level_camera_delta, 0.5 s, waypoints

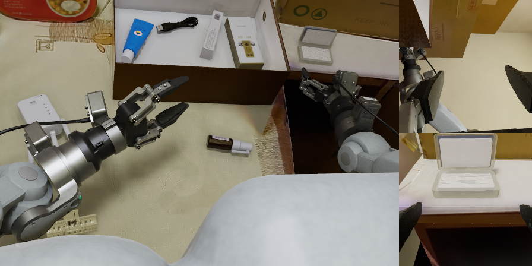R 485 864 750, -2 34 94, 100 0 2, 100. L 107 631 463, 79 -14 60, -19 -98 2, 65. Camera 829, 17 84 52, 98 -20 0

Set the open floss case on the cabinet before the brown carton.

R496457464500499501501 L500500500500500500501
